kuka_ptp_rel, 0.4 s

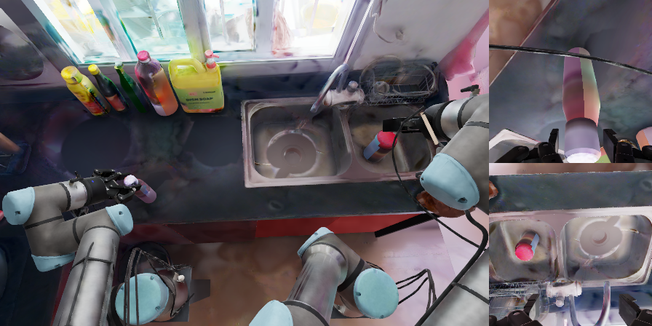R joints 45 -126 111 -94 -70 -41, 373 -360 412, 46 2 -89, 1 100 3, 87. L joints 109 -110 145 -145 -125 57, 334 391 176, 46 -45 -77, 70 71 0, 54. Camera 38 22 987, 40 1 -92, -2 -100 -2

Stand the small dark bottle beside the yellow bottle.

R: GRIP(87.4)
L: PTP_REL {A1 0.03, A2 -0.11, A3 0.01, A4 -0.02, A5 -0.12, A6 0.10}
L: GRIP(0.0)
